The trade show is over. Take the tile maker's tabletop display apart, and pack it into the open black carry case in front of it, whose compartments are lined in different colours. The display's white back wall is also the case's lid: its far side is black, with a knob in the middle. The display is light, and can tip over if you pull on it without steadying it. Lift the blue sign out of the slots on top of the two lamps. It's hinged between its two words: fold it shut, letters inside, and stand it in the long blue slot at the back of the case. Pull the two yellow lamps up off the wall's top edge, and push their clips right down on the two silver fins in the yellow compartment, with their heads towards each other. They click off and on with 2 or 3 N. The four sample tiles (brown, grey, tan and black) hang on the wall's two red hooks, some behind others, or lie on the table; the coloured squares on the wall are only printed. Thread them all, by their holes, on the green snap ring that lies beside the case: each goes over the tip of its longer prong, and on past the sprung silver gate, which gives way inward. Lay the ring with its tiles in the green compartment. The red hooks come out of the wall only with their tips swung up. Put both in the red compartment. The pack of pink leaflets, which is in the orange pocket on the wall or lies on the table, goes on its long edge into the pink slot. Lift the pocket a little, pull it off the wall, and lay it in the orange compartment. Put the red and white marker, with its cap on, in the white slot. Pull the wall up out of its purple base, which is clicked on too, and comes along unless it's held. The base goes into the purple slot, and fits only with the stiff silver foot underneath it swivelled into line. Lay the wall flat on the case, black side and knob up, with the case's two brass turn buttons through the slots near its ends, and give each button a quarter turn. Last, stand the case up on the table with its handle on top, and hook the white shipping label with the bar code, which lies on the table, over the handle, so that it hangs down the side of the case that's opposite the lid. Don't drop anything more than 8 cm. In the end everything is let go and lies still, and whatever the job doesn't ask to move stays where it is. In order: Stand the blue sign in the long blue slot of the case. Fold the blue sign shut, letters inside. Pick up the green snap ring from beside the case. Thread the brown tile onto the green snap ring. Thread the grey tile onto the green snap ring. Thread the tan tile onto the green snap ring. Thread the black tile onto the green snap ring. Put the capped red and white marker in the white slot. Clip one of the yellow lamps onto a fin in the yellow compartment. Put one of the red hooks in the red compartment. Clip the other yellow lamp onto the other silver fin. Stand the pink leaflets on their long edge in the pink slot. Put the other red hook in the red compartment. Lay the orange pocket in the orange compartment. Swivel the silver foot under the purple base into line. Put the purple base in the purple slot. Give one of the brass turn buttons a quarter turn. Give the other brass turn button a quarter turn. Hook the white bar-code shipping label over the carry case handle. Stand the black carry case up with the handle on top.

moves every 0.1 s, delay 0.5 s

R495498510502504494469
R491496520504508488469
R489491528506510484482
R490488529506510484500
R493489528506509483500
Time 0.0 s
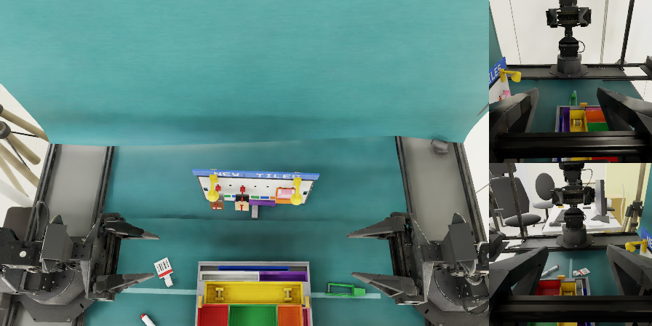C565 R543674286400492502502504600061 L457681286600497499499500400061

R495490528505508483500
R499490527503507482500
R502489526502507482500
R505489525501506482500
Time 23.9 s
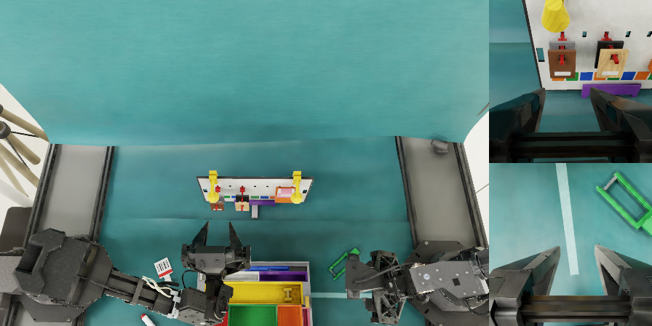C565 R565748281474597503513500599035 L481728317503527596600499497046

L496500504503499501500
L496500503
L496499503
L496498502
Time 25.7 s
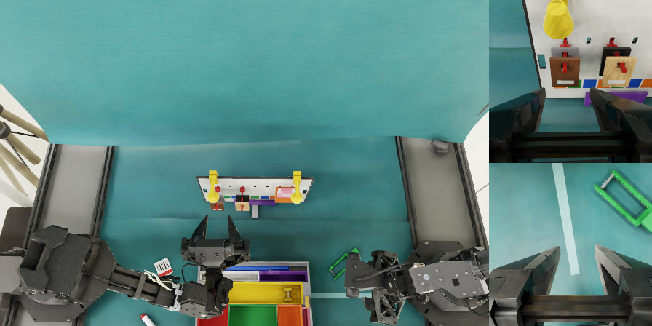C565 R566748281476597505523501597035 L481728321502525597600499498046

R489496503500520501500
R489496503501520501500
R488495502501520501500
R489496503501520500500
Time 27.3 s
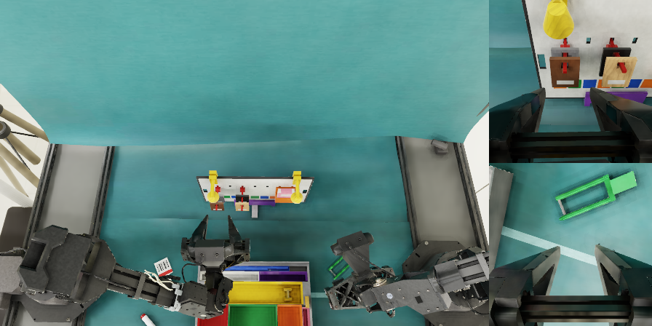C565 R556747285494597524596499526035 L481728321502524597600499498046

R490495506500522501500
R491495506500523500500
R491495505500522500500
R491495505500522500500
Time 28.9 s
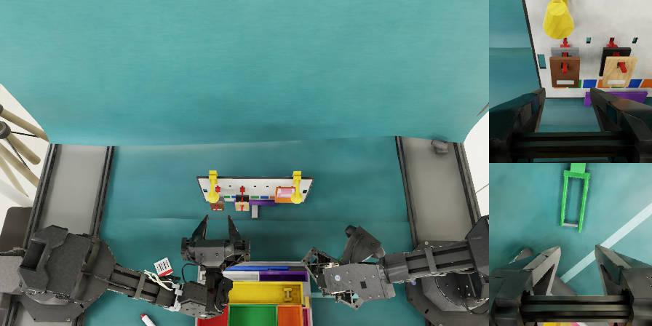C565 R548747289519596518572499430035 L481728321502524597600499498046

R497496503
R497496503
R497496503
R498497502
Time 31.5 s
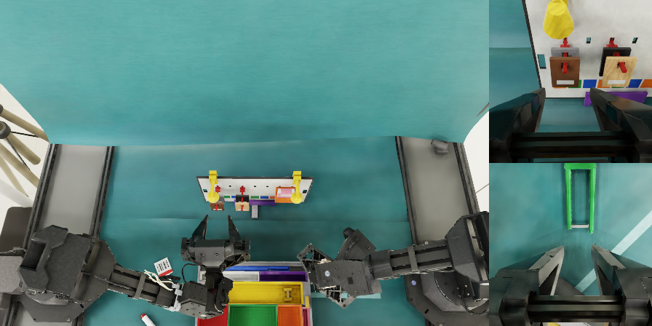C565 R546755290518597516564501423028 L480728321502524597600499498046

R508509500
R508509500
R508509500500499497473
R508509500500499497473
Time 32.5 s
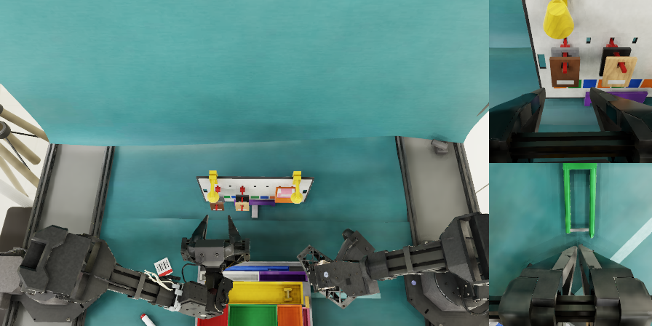C565 R547757290519597516564500423000 L480728321502524597600499498046

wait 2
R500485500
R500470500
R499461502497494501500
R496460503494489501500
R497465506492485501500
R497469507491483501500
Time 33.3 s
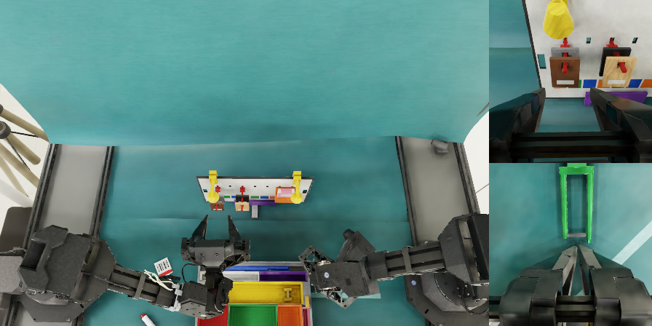C565 R548757291521596517564499423000 L480728321502524597600499498046

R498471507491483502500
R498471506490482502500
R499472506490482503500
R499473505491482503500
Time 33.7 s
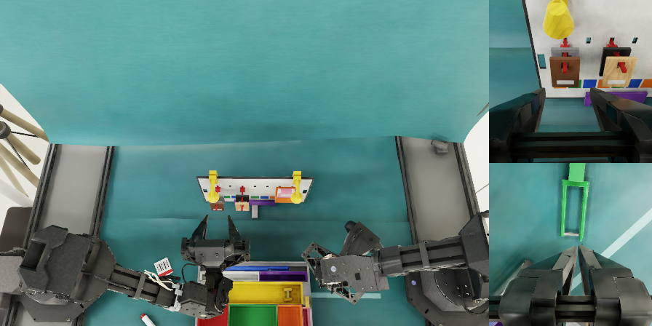C565 R550746291522597514574493433000 L480728321502524597600499498046

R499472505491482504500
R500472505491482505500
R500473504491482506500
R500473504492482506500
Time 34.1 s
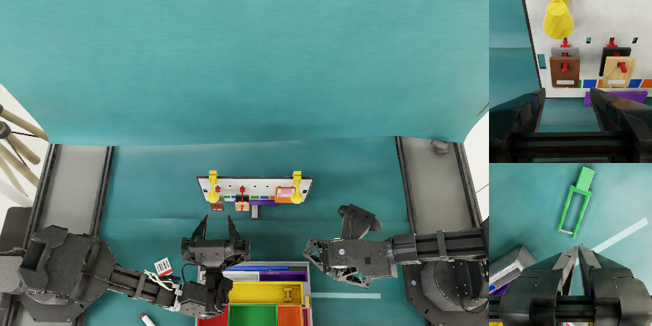C565 R552738293521598507588484455000 L480728321502524597600499498046

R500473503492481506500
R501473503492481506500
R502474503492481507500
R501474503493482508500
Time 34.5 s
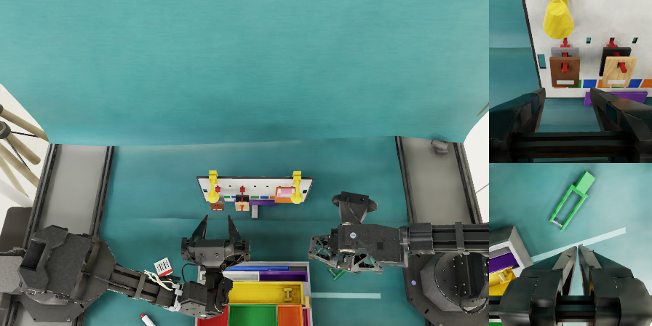C565 R554731295518598499596482481000 L480728321502524597600499498046

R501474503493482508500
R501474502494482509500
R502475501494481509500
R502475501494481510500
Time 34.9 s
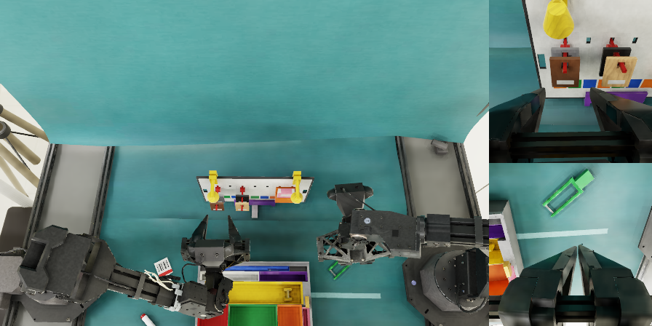C565 R557724295516599493598485509000 L480728321502524597600499498046

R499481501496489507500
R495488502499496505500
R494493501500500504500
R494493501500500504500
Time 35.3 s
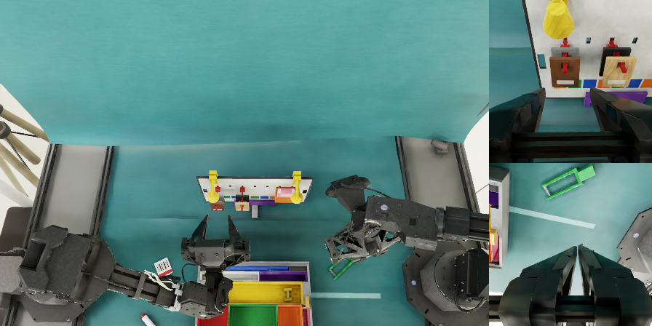C565 R559717295511599487594494534000 L480728321502524597600499498046

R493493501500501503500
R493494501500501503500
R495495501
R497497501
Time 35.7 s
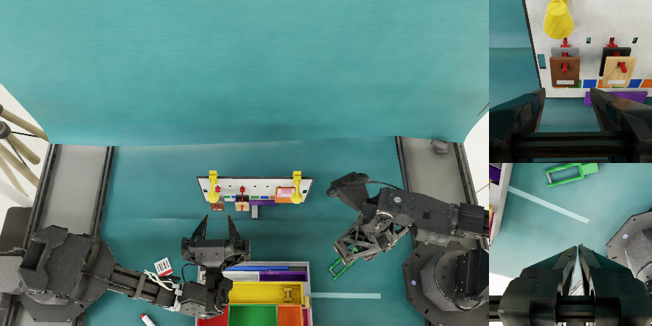C565 R561714296509598485590498544000 L480728321502524597600499498046

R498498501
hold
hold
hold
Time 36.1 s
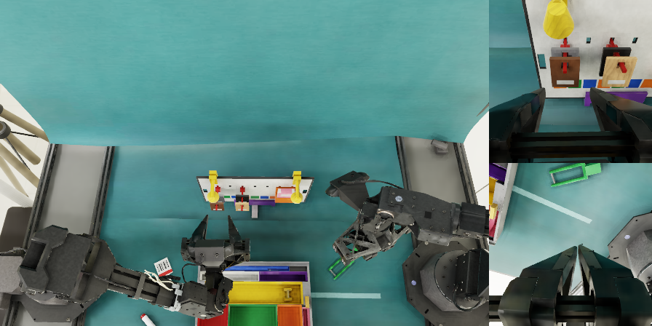C565 R560713296507599484590500544000 L480728321502524597600499498046

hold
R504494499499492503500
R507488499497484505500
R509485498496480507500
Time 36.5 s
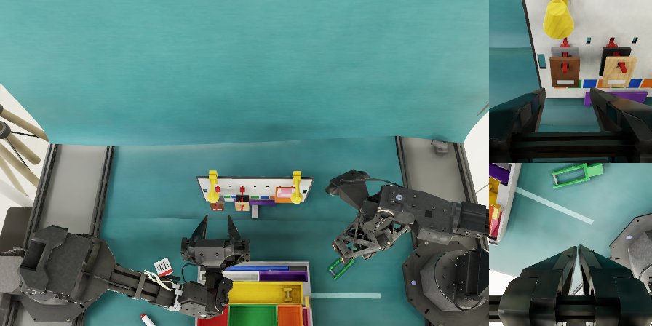C565 R559712296506599485590501544000 L480728321502524597600499498046

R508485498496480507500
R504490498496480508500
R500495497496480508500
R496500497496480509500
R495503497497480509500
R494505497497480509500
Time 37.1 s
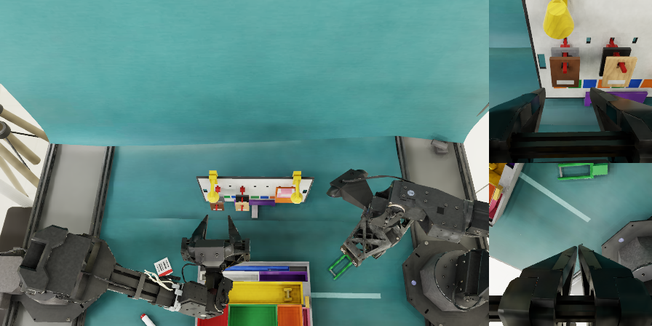C565 R561708295502598482578510562000 L480728321502524597600499498046

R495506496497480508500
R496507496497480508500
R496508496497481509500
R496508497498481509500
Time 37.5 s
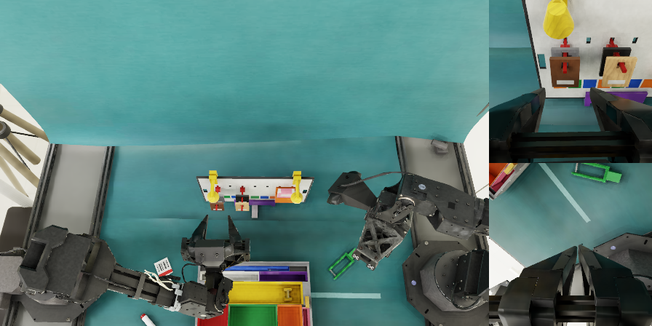C565 R560706295495597477558521579000 L480728321502524597600499498046

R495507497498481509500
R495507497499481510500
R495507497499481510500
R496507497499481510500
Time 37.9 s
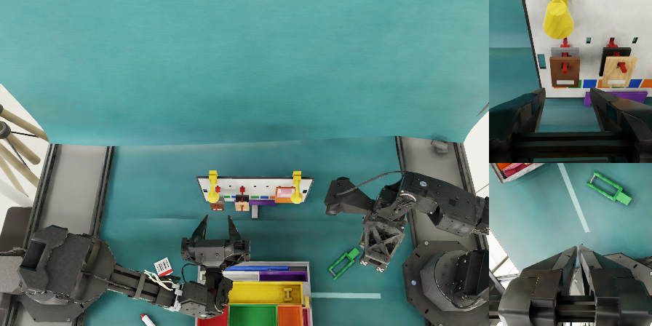C565 R558706294490596474533528590000 L480728321502524597600499498046

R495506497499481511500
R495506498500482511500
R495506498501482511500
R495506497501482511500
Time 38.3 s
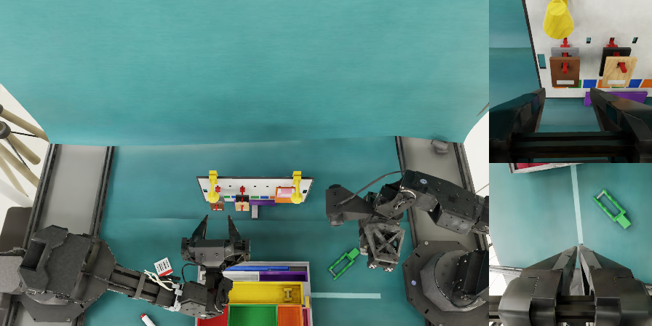C565 R556707294483594471505531595000 L480728321502524597600499498046

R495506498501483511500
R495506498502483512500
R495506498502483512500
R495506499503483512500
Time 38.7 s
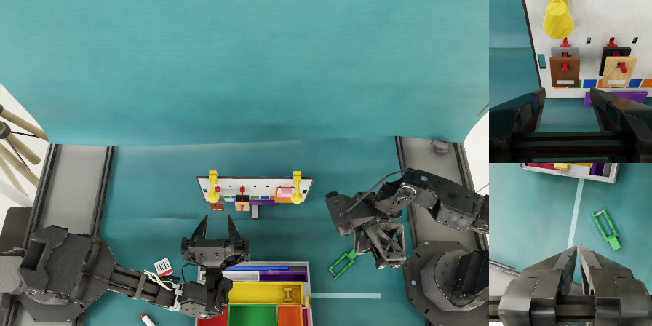C565 R553708295477592468478527594000 L480728321502524597600499498046

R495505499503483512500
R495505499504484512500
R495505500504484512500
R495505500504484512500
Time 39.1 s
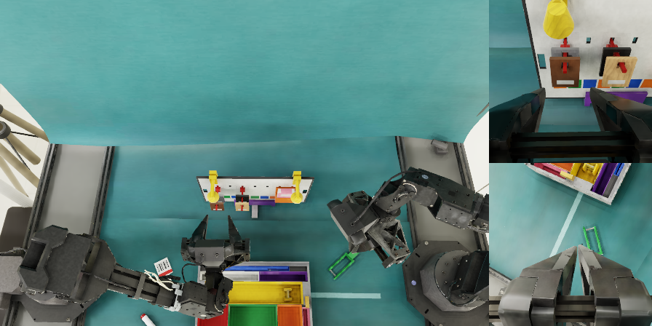C565 R551708295470589466453517587000 L480728321502524597600499498046

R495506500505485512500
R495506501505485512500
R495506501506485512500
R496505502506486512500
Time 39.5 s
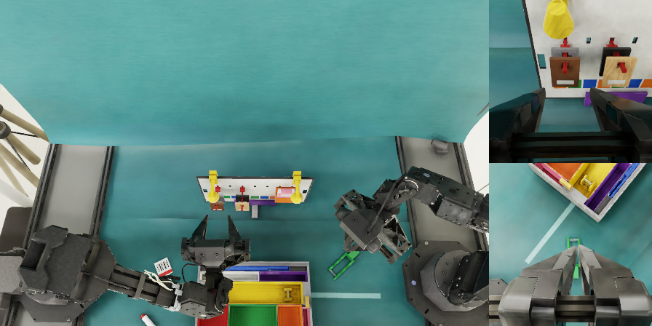C565 R549708296463586465433501575000 L480728321502524597600499498046

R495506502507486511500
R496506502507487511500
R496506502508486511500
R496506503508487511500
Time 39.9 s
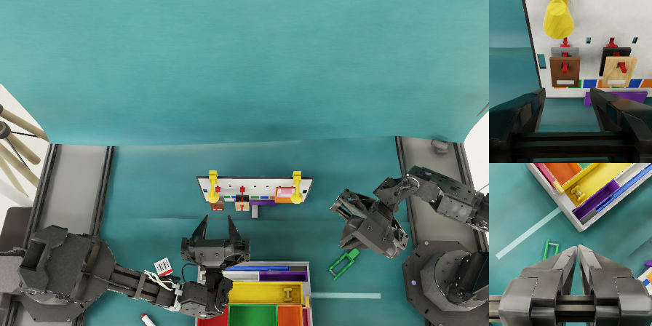C565 R546708298456583465421482558000 L480728321502524597600499498046

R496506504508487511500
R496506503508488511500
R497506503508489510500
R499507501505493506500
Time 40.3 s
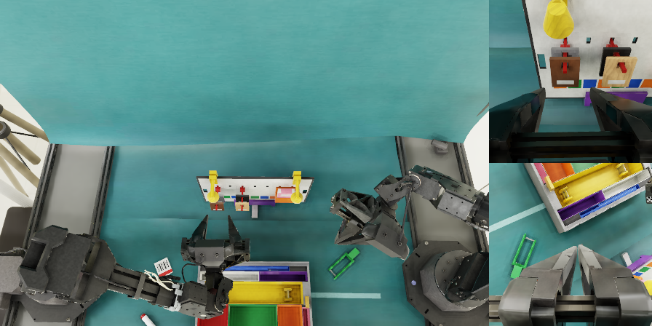C565 R544709300449579467416462539000 L480728321502524597600499498046

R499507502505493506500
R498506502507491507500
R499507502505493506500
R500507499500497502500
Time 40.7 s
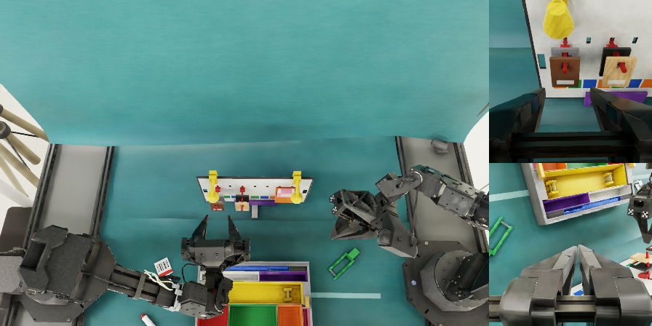C565 R542708303442575469419444517000 L480728321502524597600499498046

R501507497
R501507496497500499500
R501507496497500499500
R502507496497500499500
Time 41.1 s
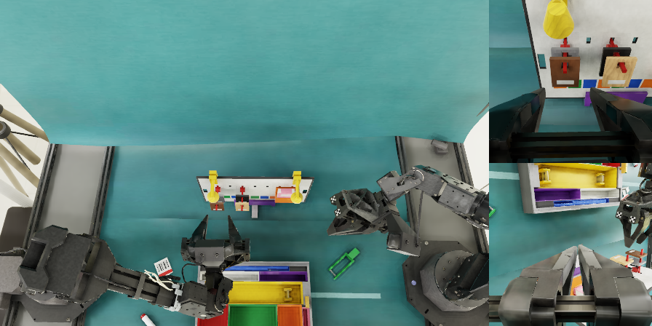C565 R541708305438573471424435502000 L480728321502524597600499498046

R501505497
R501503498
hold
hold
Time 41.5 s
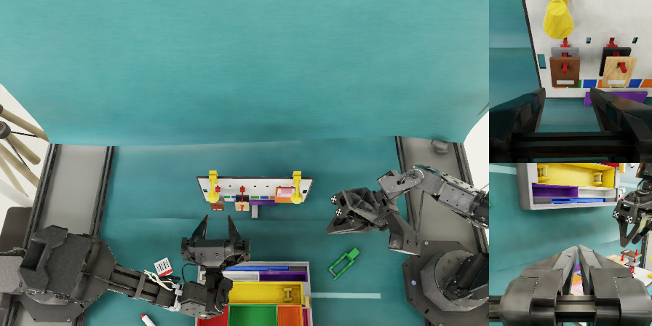C565 R541709305437572471424435502000 L480728321502524597600499498046

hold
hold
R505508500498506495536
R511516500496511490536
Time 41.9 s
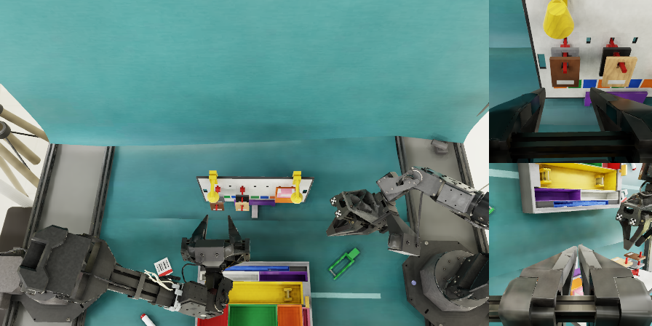C565 R542710304438572469424435503000 L480728321502524597600499498046

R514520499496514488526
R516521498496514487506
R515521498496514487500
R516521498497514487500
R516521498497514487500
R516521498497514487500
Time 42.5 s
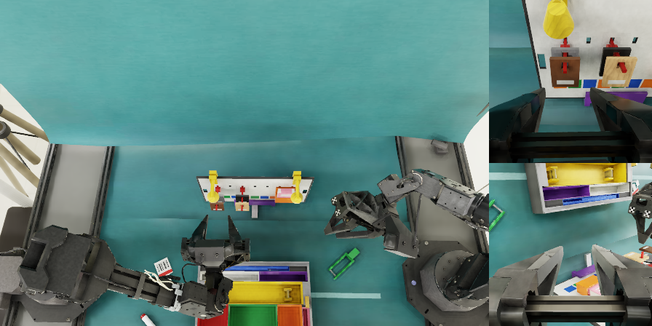C565 R545715305442577473419444516035 L480728321502524597600499498046

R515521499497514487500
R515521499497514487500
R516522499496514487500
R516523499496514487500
